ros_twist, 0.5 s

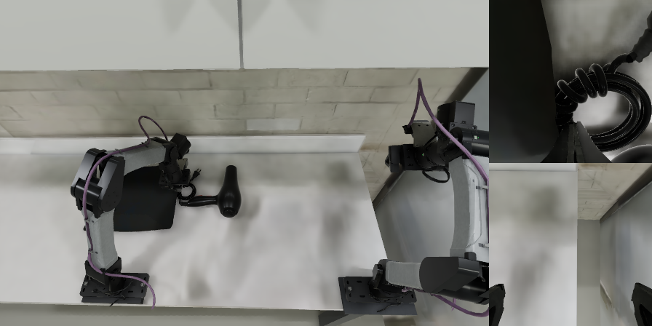R 275 -440 313, 46 0 -89, 2 -100 1, 90. L 340 253 31, -3 -2 -100, 1 -100 2, 0. Camera -173 -25 952, 57 3 -82, 2 -100 -2

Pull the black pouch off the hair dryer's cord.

right_twist: {linear: {x: 0.000, y: 0.000, z: 0.000}, angular: {x: 0.00, y: 0.00, z: 0.00}}
right_gripper: {position: 0.090}
left_twist: {linear: {x: 0.000, y: 0.001, z: 0.000}, angular: {x: 0.00, y: 0.00, z: 0.01}}
left_gripper: {position: 0.000}
